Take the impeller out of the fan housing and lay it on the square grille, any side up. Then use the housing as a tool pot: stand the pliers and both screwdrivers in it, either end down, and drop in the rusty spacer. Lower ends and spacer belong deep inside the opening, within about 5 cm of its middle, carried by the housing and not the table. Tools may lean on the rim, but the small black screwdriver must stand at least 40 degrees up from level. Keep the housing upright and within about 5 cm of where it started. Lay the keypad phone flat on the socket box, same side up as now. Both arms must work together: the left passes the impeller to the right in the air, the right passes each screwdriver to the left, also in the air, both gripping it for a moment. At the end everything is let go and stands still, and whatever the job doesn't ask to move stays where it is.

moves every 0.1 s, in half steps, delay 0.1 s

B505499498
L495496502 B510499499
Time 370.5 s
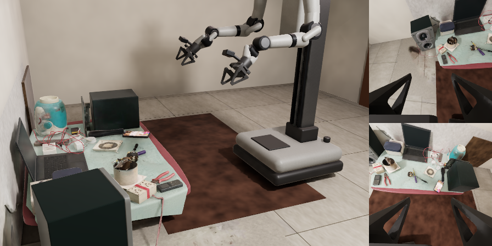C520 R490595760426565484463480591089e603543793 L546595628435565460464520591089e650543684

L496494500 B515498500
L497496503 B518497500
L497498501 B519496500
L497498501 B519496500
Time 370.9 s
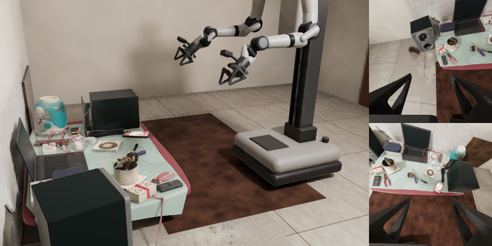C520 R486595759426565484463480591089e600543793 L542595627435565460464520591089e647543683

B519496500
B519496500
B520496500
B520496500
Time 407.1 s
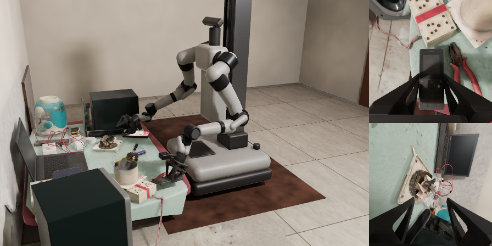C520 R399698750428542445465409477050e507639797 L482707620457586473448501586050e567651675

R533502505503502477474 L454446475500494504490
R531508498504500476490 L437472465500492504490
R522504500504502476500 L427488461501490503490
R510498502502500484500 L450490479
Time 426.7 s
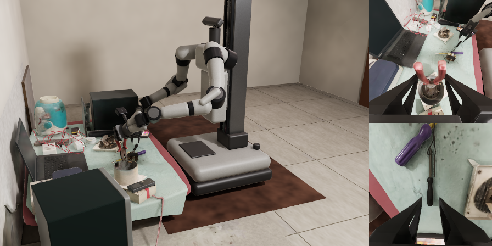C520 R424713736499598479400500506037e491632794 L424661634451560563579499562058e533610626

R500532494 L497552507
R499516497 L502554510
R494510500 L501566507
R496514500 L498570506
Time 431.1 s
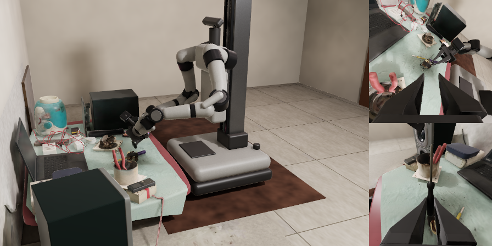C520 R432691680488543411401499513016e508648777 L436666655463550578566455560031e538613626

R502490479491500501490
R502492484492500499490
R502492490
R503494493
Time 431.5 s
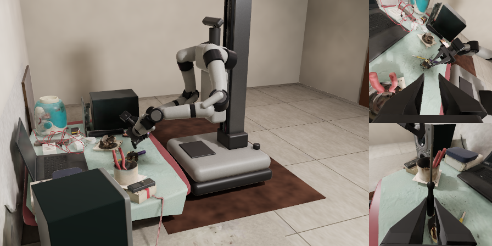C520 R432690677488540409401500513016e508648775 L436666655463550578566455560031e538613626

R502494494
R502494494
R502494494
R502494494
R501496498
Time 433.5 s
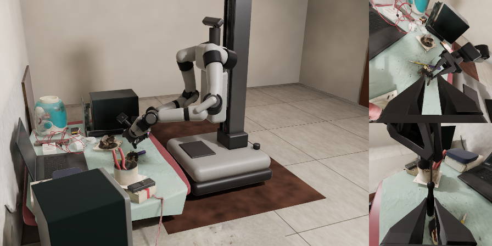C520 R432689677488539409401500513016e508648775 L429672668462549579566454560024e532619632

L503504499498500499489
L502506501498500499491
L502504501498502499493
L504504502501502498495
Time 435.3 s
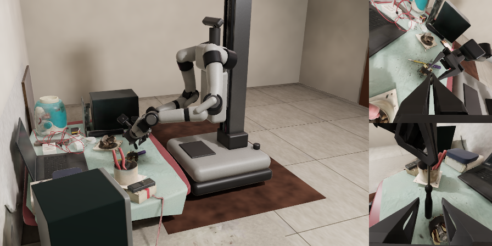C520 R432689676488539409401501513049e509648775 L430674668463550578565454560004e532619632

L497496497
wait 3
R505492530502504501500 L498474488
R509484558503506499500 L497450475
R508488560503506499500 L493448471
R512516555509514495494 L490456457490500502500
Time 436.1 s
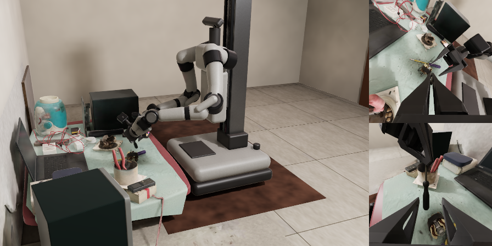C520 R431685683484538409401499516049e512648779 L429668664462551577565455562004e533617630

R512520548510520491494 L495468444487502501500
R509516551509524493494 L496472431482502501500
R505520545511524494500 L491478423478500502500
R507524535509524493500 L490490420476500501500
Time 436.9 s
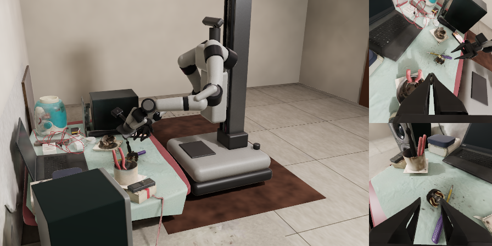C520 R433692697464550421410504543042e524648782 L427662641462567564566471569004e530606625

R501522529510526496500 L494498422475500503500
R506518518506514496500e513500499 L491490453486502503500
R502518520506518496500e514500497 L495494455487502501500
R500524530511528494500 L493498439480500500500
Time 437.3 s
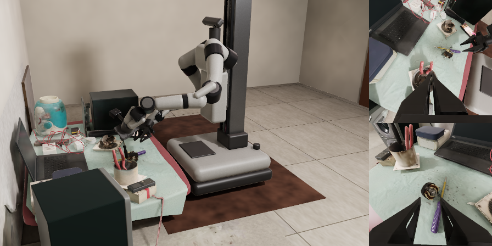C520 R432695702453555431418502557042e528649780 L426662629462574555567481572004e529603625

R504520521509522493500 L494496446482500501500
R510530517507522494500 L493492480492502503500
R502536527510526496500 L496496498
R508538523509524493500
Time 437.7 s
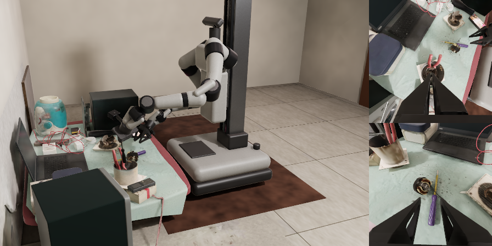C520 R431699707443560444430500571042e531650778 L425661623461578549567487574004e528601625

R512542514505512493500
R508536508503506497500
R504532506
R502524505503504499500
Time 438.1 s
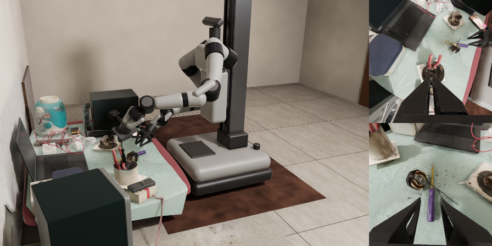C520 R432706709442563449434500575042e533650774 L425662622461578549567487573004e528601625

R502520505
R502518505e494500504
R502520505503502499500e494500504
R505522504
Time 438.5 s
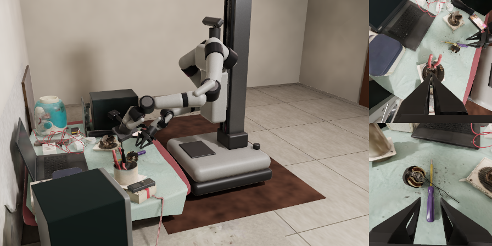C520 R432709710441564451436500577042e533651774 L425662622461578549567487573004e528601625

R502514501
R503508499
hold
hold
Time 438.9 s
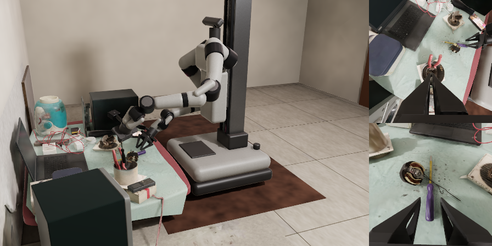C520 R433711710441564451436500577042e532651773 L425661622461578549567487573004e528602625

hold
R499522497500502500500 L502530501
R493540495500504500500 L502560501
R497536497 L503556503
R494516498 L504562506
R494510498 L499564502
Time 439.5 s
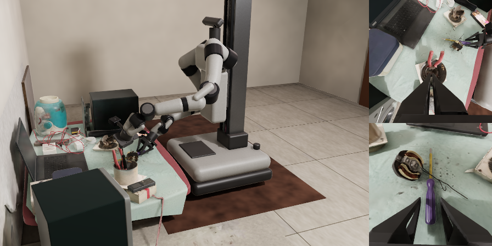C520 R432717710441565452437500578042e531651771 L426672623462578550567487573004e526606627

R496514500 L497568503
R499510502501502498494 L500566506
R499502502500502500494 L500562506
R497498501500500500489 L497550503
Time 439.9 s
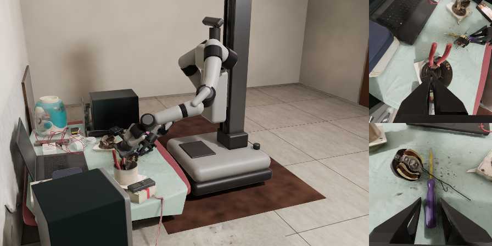C520 R432719709441565452437501578036e530651771 L426684622461578549567487573004e522610631

R497498501502500501489 L497544503
R499500502502500501489 L494524504500500500536
R497498501502500501489 L496508505500500500536
R497498501500500500489 L497498503500500500526
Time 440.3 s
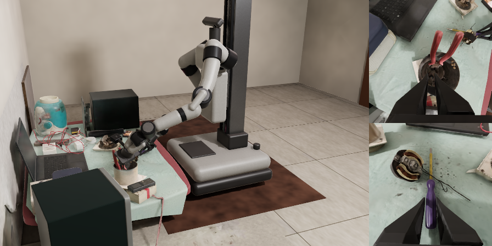C520 R432719709441565452437501578020e530651771 L426690623461578549567487573033e519612634

R499500502500500500489 L498498499500500500507
R502502501500500500494
R500500500500500500494
R501500498500500500494
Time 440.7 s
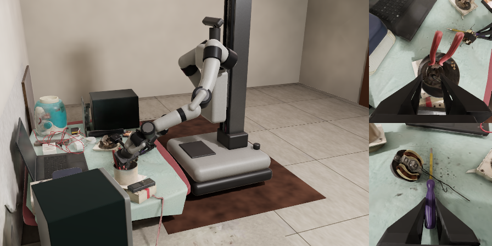C520 R432719709441565452437501578020e529651771 L426690623461578549567487573039e519612634

R494480500508498490504
R487460499517494481500
R477438499522490479500 L508466490
R472426495523488477500 L517432481
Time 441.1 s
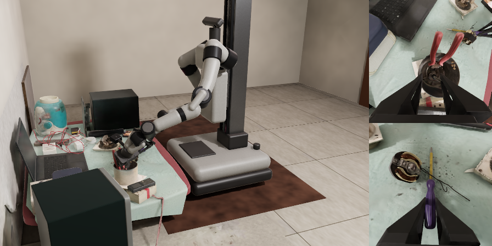C520 R431714710451576458436501577020e524651771 L426689623462578550567487573039e521611633

R468422500524488478500 L525412482512496498494
R465420501523486477500 L534416492522494494494
R468436526517484485500 L531450513527494492494
R470448551512480492500 L522478526529494493500
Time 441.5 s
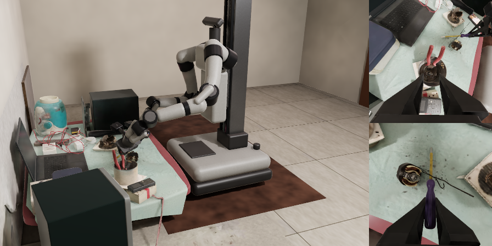C520 R425700712467589467430500571020e508648774 L430672621461572557565478572033e527607627

R482466558509480493500 L517494533527494492500
R485480572509484495500 L516498535527494492500
R484476569503482497500 L513492536526496494500
R482478573505480498500e472446583 L513492531528494495500
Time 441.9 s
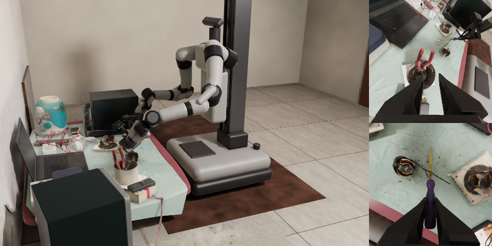C520 R423696724476592468421501562020e499641786 L432671627462562568561462569032e530608626

R489486547504486500500 L510498522519496497500
R490480546497482503500 L514496530524496495500
R493476547488474502500 L516490544534494492500
R505484519482478506500 L518488549541492491500
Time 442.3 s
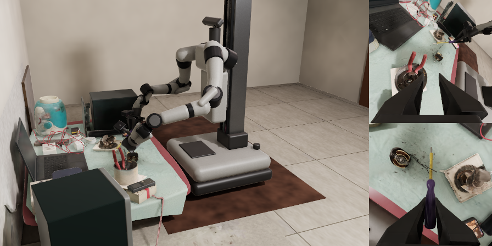C520 R419691733478590462413500550020e498635796 L434669633461550577558448563032e531610627

R524502469474484506500 L522492551541492489500
R539506423463484506500e541520500 L520492545539494490500
R534504423462486508500e538520496 L519492543536494491500
R522500431463490511500 L512496524521496496500
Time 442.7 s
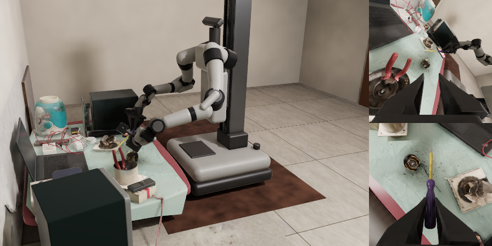C520 R424691725478579443408503539020e504635801 L437667642459531586551430550032e533613628

R523502429463490511500 L505500513508500497500
R526506433464490509500
R528506432465488507500
R527504429464488509500
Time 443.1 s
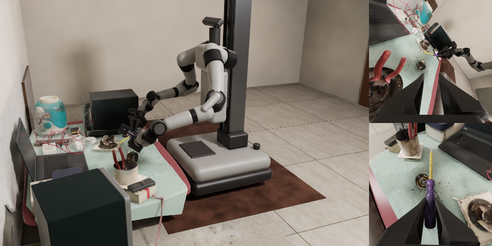C520 R426690711477560423405503531020e509639797 L438667644459529587551429548032e534614628

R526502428464488509500 L503500503
R525502430464488509500
R524502432464488509500
R514500456478494506500
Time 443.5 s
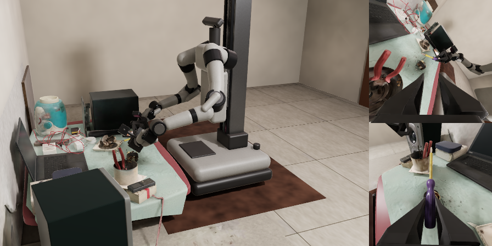C520 R432690697481537409403504522020e512643790 L438667644459529587550428548032e534614628

R510496461482494506500
R506490459479494509500
R511496459478492506500
R512500470486494503500e491506479
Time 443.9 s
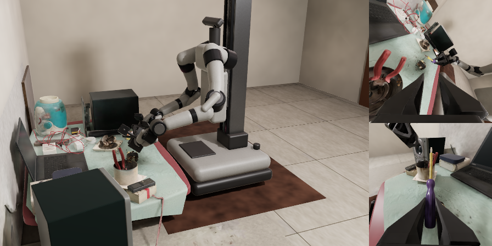C520 R434690690483524404402503518020e512646784 L438667644459529587550428548032e534614628

R506498474490496504500
R501492477490496504500
R503494477488496502500
R506496481490496502500
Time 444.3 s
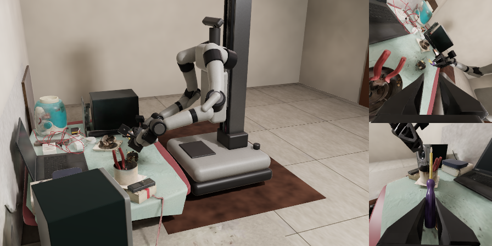C520 R435690686485517403401502516020e511647780 L438667644459529587550428548032e534614628

R505496483490498502500
R506496481490496502500
R508498482492496503500
R504496484495496502500
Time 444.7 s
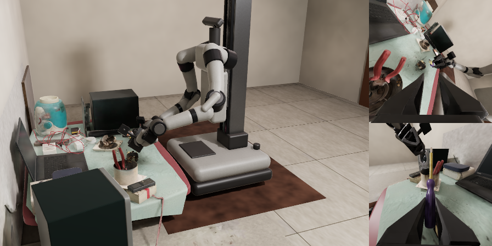C520 R435690683486512402401501514020e511648777 L438667644459529587550428548032e534614628

R504496491
R502496496
hold
hold
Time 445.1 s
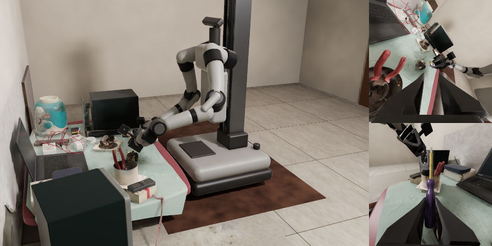C520 R436690682487511401401501513020e510648776 L438667644459529587550428548032e534615628

hold
L490508518
L480514537
L474518552
L474520556
L478518547
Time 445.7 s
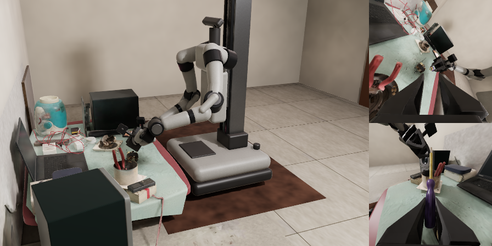C520 R436690682487511401401500513020e510648776 L435668650459528587550428547032e532616630

L480516544
L489512526498500499494
L496508509498500499494
L502508501498500499489
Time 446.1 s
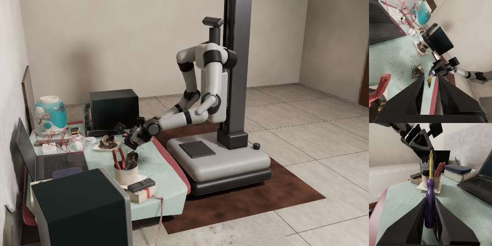C520 R436690682487511401401500513020e510648776 L431669657459526587551427546026e530619633

L501506498498500499489
L501506498498500499489
L501506498498500499491
L500504500498500499492
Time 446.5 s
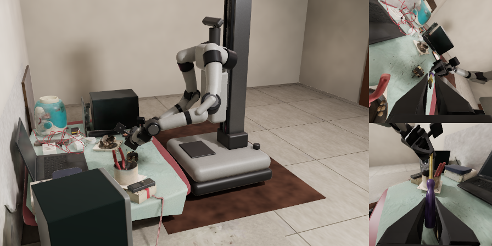C520 R436689682488510401401500512020e510648776 L431670657459527587551428547009e530619633

L500502500500500500495
L500502500500500500495
L500502500500500500495
L501502498498500499504
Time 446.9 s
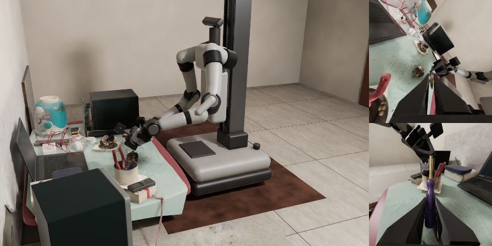C520 R436689682488510401401500512020e510648776 L431670657459527587551428547009e530619633

hold
hold
hold
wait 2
R500500500500500500530
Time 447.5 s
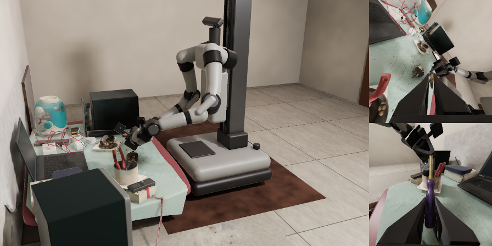C520 R436690682488510401401500512020e510648776 L431670657459527587551428547009e530619633

R500500500500500500530
R498500499499502502521
L498496499
L498496499
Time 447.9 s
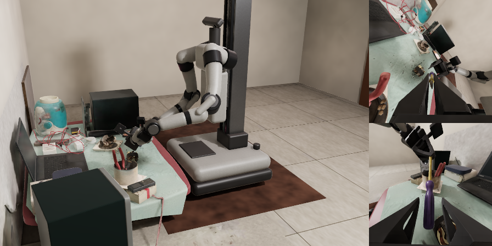C520 R436689682487510401401500513048e510648776 L432671657460528587551428547009e530619633

hold
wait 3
R503498525 L497476481497500501500
R506496548 L497454462495500502500
R507496546 L497452462
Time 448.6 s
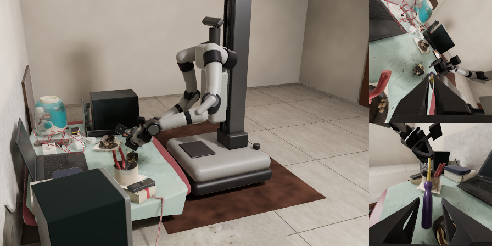C520 R436689685486509401401499514048e511648778 L432670655460531586549427548009e530617632

R505500556 L493450465487500510500
R503492564 L502458470478502510500
R497492568 L502464470476502510500
R497498568 L505474467475502509500
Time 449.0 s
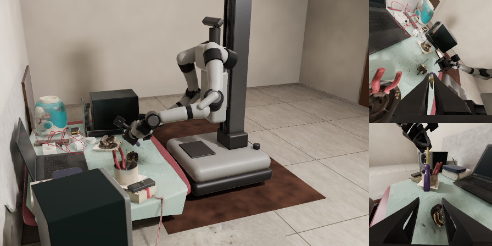C520 R435689697486510402401499514048e513646784 L432661648459538583553436556009e533613628

R496496568 L503476471472502510500
R492496566 L503476477474504511500
R492498560 L505478474471504512500
R493500558 L505476472464504513500
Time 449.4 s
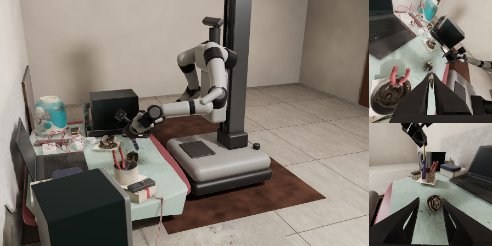C520 R434687708486509401401499514048e514644790 L433657643457550576557450565009e537608624

R496504540e492488520 L506474470461504516500
R499504517e492490514 L509474469461504516500
L509476467462504514500
L509478469462504512500
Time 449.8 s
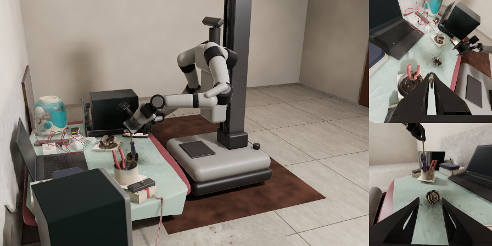C520 R434689714487510401401499513048e513643792 L434652637453564561562475574009e542603621

R500496500 L505486483476504510500
L505486487479504509500
L504488484477504508500
L504484484477504508500
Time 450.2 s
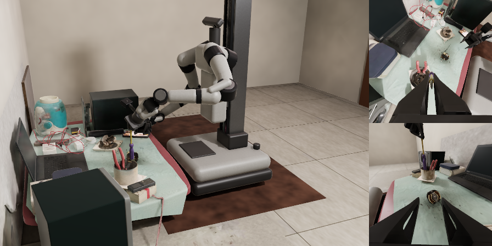C520 R434689714487510401401500513048e513643792 L436650633451571550565491576009e546599619

L501488487484502506500
L501488492486502507500e512496498
L502488490484502506500
L502486490484504506500
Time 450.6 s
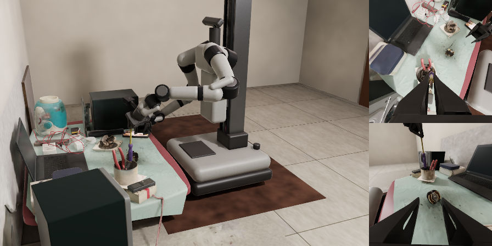C520 R434689714487510401401500513048e513643793 L436647631448574543566502575009e548596618

L502490486484502506500
L499492491489502506500
L498494499494502504500
hold
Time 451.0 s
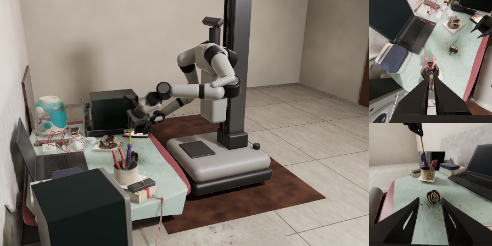C520 R434689714487510401401500513048e513643793 L436646629447576538566508575009e549595618

L499496502
hold
hold
hold
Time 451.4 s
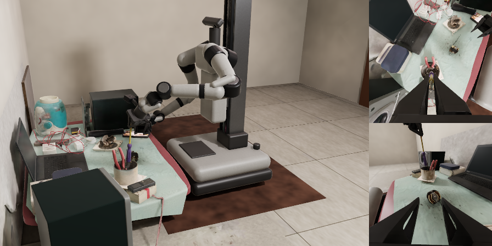C520 R434689714487510401401500513048e513643793 L436646629447576538566509575009e550595618

hold
L500528500
L500560500
L501554503
L504562506
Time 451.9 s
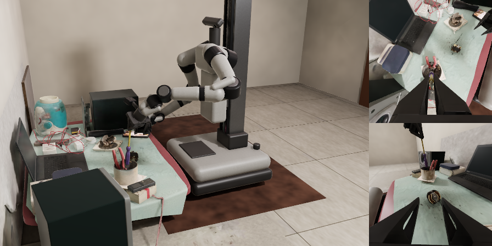C520 R434689714487510401401500513048e513643793 L437654629447576538566510574009e549598618

L499564502
L499570497
L503568503
L502562505
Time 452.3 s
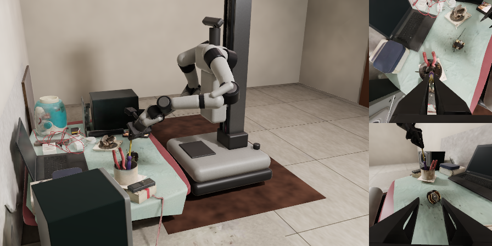C520 R434689714487510401401500513048e513643793 L437665629447576537566510574009e548604621

L499552502
L499548502
L498530504502500501531
L498512504502500501531
